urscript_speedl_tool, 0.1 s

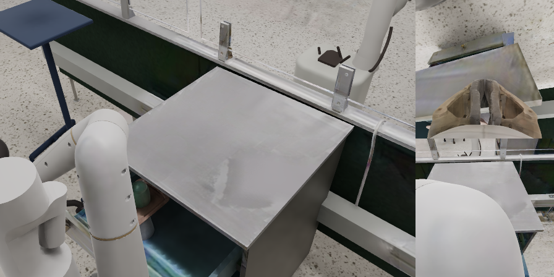R -445 1079 767, 37 90 21, -51 1 86, 0. Camera 914, 0 67 74, 100 0 0

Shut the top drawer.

speedl(in_tool([-0.152, 0.061, 0.080, 0.00, 0.00, 0.00]), a=5)
rq_move(255)
